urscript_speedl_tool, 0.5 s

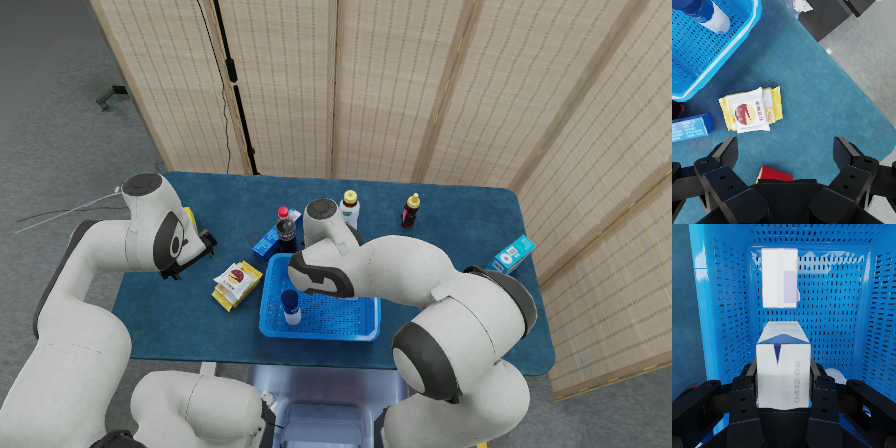R -16 1049 504, 0 100 -1, -4 -1 -100, 38. L -336 892 447, 1 100 0, -74 0 -68, 85. Camera 1206, 2 84 54, 100 -2 0

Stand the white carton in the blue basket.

speedl(in_tool([0.000, 0.000, 0.103, 0.00, 0.00, 0.00]), a=5) # right
rq_move(255) # right
speedl(in_tool([0.000, 0.000, 0.000, 0.00, 0.00, 0.00]), a=5) # left
rq_move(0) # left
